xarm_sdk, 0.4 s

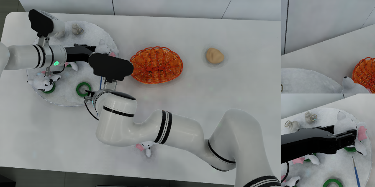R 370 116 164, 39 25 -89, -11 -94 -31, 3. L 508 129 153, 38 -60 -70, -61 -73 30, 47. Camera 148 -3 925, 29 0 -96, 1 -100 0
right.set_servo_cartesian([369.7, 116.3, 163.8, -160.8, -19.6, -13.6])
right.set_gripper_position(37)
left.set_servo_cartesian([507.6, 128.9, 152.9, 156.9, -40.0, -24.5])
left.set_gripper_position(639)

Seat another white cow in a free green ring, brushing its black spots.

right.set_servo_cartesian([369.7, 116.2, 164.0, -160.7, -19.6, -13.6])
right.set_gripper_position(0)
left.set_servo_cartesian([511.6, 131.6, 143.3, 156.9, -40.1, -24.5])
left.set_gripper_position(27)
